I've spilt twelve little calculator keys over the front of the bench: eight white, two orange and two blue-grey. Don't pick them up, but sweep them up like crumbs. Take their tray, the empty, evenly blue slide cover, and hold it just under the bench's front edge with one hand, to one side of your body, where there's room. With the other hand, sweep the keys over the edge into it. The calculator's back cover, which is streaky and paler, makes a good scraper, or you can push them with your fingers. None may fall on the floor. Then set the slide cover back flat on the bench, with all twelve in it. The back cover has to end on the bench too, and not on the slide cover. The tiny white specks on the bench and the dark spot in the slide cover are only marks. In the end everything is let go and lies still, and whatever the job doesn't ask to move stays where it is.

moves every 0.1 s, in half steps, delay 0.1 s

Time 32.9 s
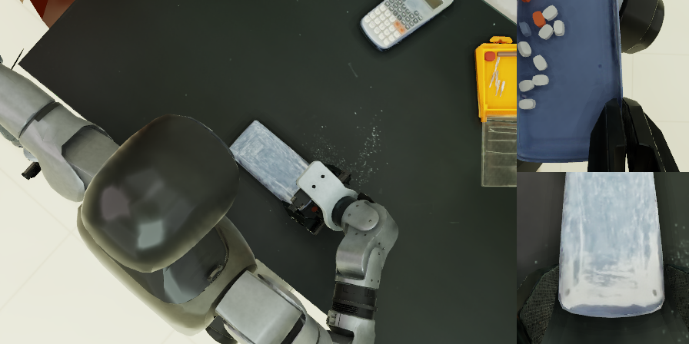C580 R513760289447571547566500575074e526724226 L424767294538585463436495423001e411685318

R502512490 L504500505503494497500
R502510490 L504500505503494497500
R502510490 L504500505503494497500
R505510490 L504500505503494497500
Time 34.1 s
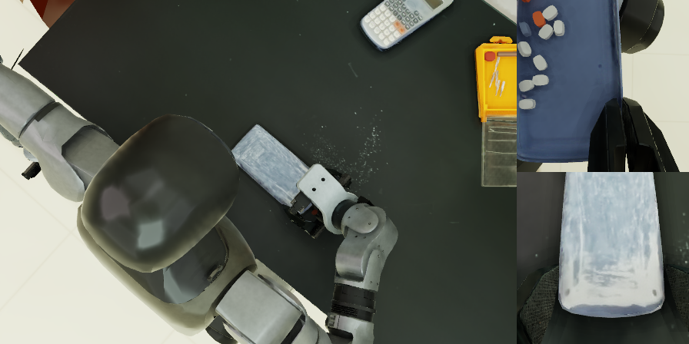C580 R513762287448572546567501574074e526724225 L424767294538585463436495423001e411685318

R500498500500500500508 L488498489503494497500
R500498500500500500506 L480494483503494497500
L472492477
R500488500 L474474475
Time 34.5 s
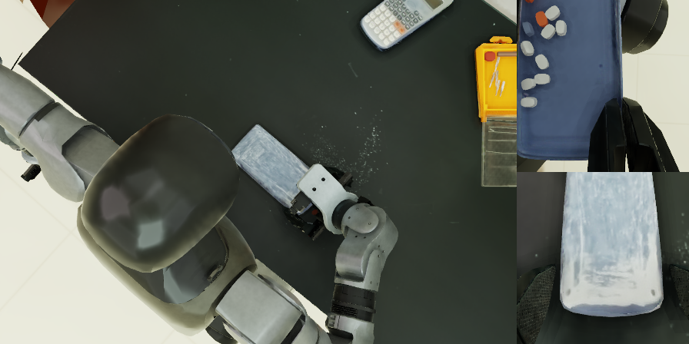C580 R513762287448572546567501574081e526724225 L424767294541585467438499422001e411685318

R500478500 L475458477
R503456497 L479446476493500504500
R503440497 L485442473491500502500
R514428488 L497452487491498502500
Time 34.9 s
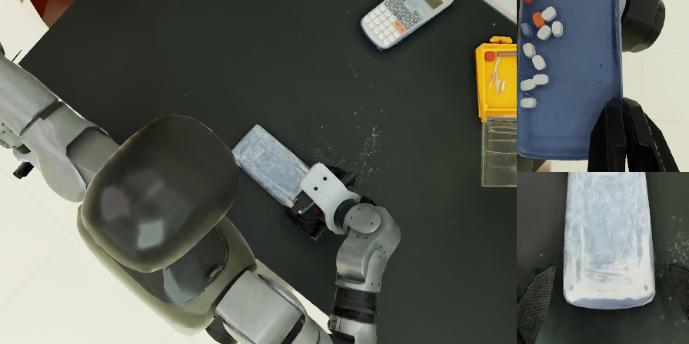C580 R514757287450573546568500574081e527723225 L423761295543585470438503422001e414680319

R520426480 L503462495490496506500
R518446484 L499478493488494508500
R517454483 L511488509490494506500
R523456478e517460477 L521496524490494506500
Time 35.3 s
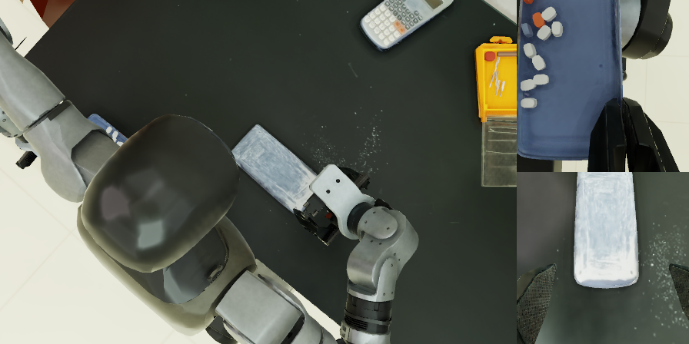C580 R518746284450573546567500574081e531718223 L426755298544584469438503422001e418675321

R520466483e519460479 L511496519492494507500
R511472491 L514498525494494508500
R505476496504502505500 L517500533492494509500
R507484496 L513502528494494508500
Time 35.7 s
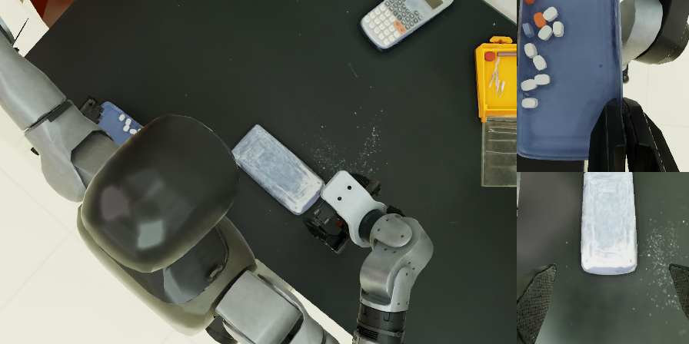C580 R521741281449573546567501574081e533713220 L433755305544584469440502420001e419674321

R504492499 L514502525492494507500
R503496500e508480493 L513504528494494508500
Re509478492 L516504531497494505500
L508508525495494507500
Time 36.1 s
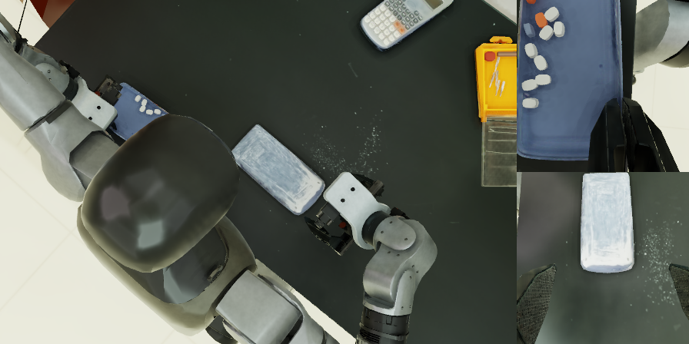C580 R521740281449573546567500574081e534712219 L439755312545584469442501419001e419674321

L506510519495496507500
L503510519495496507500
L499510514497496505500
L492508507497496505500
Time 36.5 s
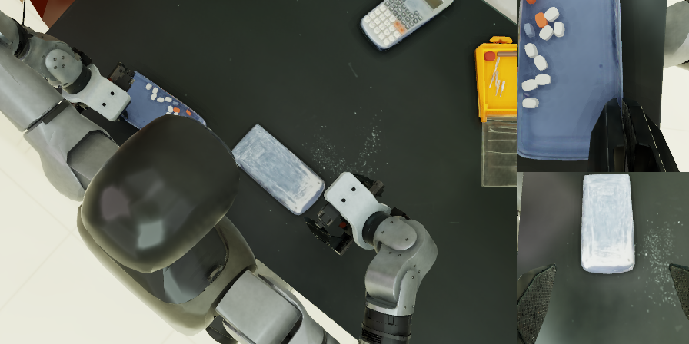C580 R521739281448572546567501574081e534710219 L443755317545584469443501418001e418675321

L487512500498498507500
L486516496498498507500
Re505486496 L485520495497498505500
Re505486496 L484520493497500505500
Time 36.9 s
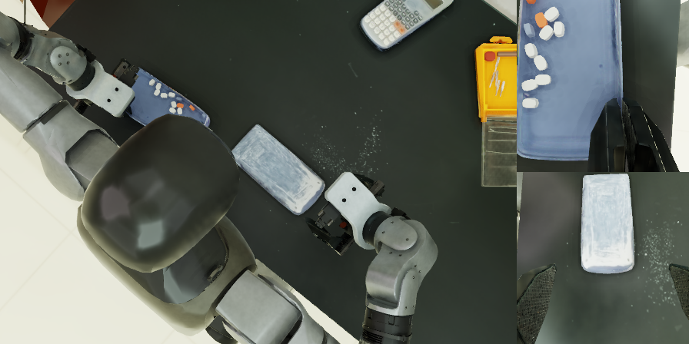C580 R521739281449572546568501574081e534710219 L445756318546584470444501417001e417677321

L482520494498500507500
L481520493498500507500
L481516493497500505500
L481512493497502505500
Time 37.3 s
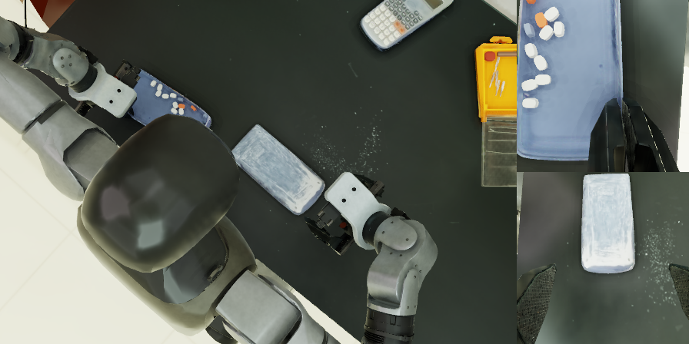C580 R521739281448572546568501574081e535709218 L445759318546584470445501417001e416679321

L482508492497502505500
L484506490497500505500
L484506490497500505500
L484506490497500505500
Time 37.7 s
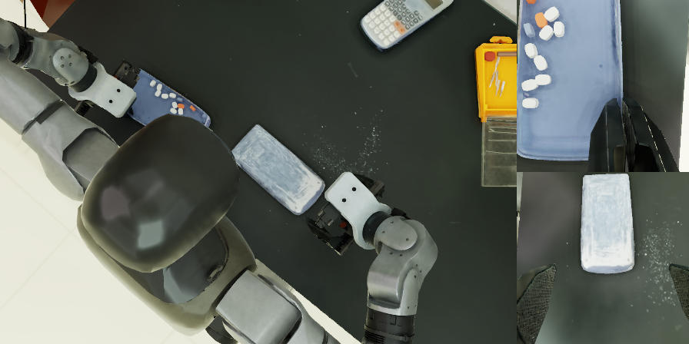C580 R521739281449572546568501574081e535708218 L444759319546584470444501417001e415680321

L485506492497500505500
L489504494
L495502497
L497500497
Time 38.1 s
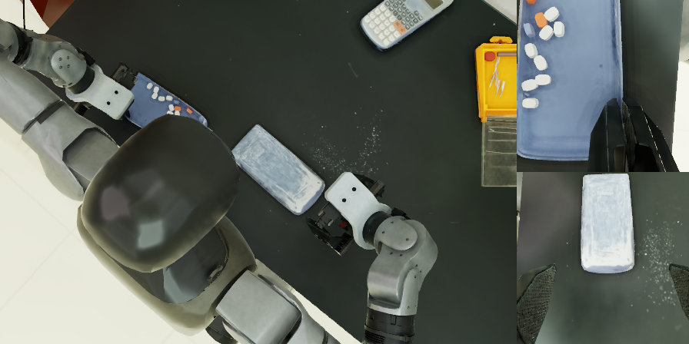C580 R521739281449572546568501574081e535708218 L443760318544584469444499417001e415680321

hold
hold
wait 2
L500500500500500500514
L500498500500500500510
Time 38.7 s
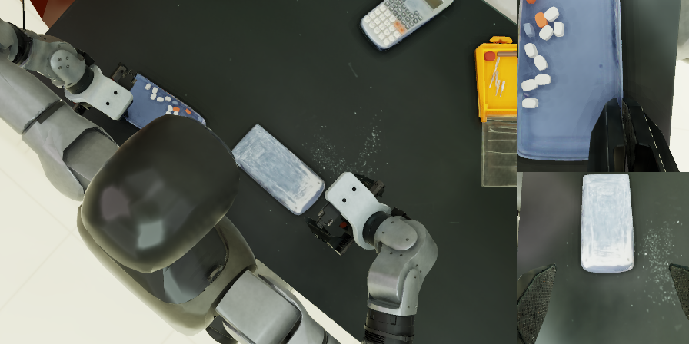C580 R521739281449572546568501574081e535708218 L442760318543585469444498417003e415680321

L500498500500500500505
hold
L502488499
L500478500
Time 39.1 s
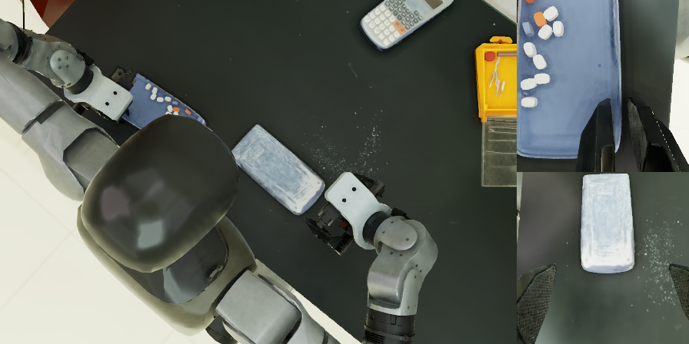C580 R521739281449572546568501574081e535708218 L442760317543585469444498417010e416679321

L500456503
L498442504
L488430510497498497540
L479426515496496495540
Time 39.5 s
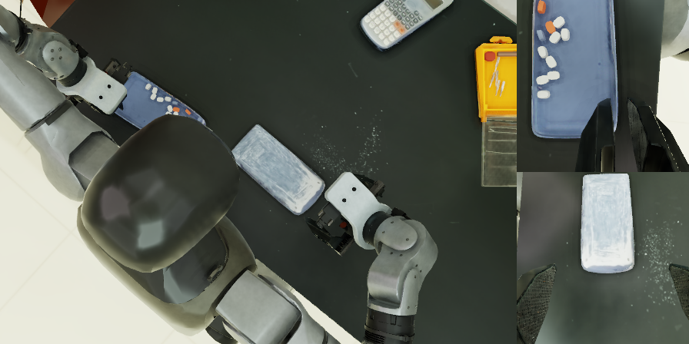C580 R521739281449572546568501574081e535708218 L441752318541586469443497418017e420672321

L469432522499496496540
L464442526500498497539
L466460516498496501526
L467474507497496505510
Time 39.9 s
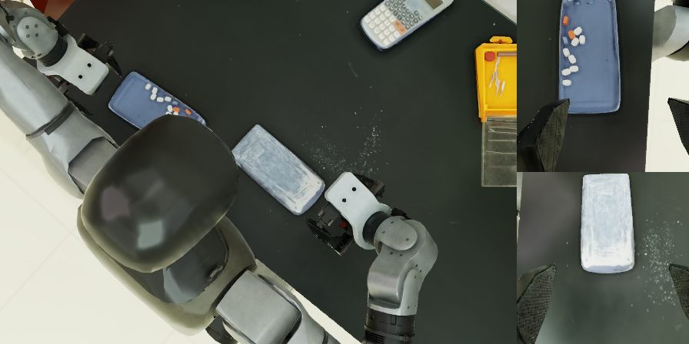C580 R521739281449572546568501574081e535708218 L436739323544584469442500418081e421666318

L480486501497496505500
L483496499497496505500
L490500501498494504500
L493500501
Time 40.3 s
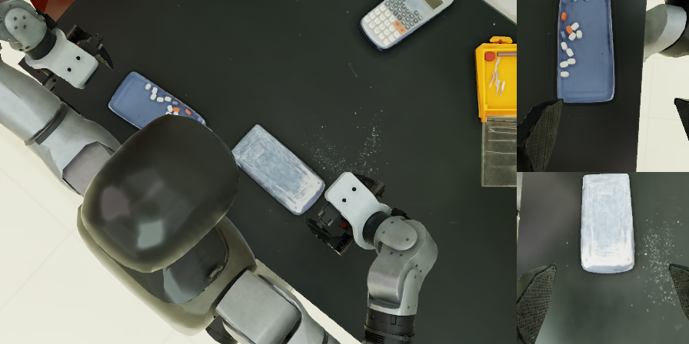C580 R521739281449572546568501574081e535708218 L435737323543584468443498418081e418666315

L498500504
L498500504
L498500504e507498505
Le508498506
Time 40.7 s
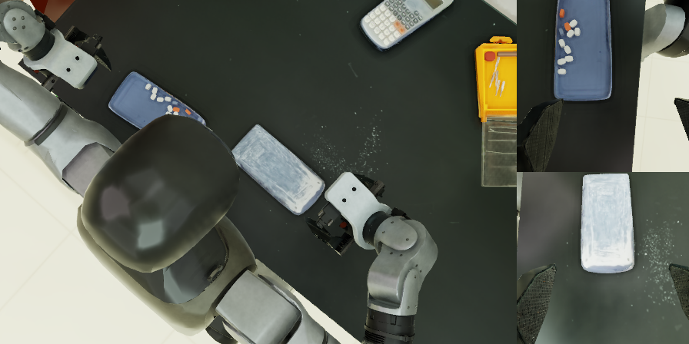C580 R521739281449572546568501574081e535708218 L434738322543584467444496417081e418666315

L502498506
L505496506
hold
L496502498
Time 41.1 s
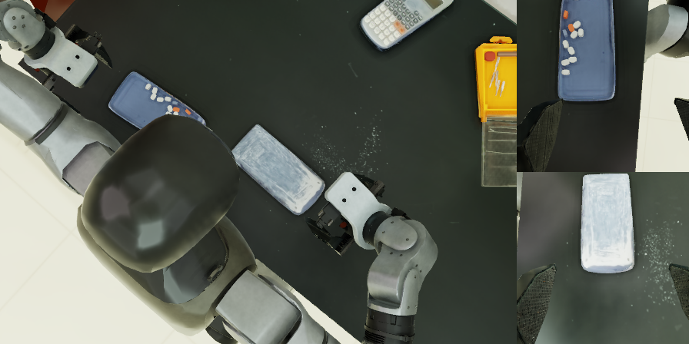C580 R521739281449572546568501574081e535708218 L434737323544584468444498417081e418666315

hold
hold
hold
hold
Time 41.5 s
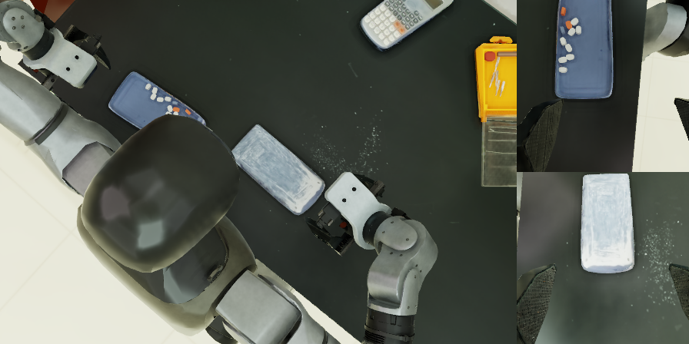C580 R521739281449572546568501574081e535708218 L434738323543584468444497417081e418666315

hold
hold
hold
hold
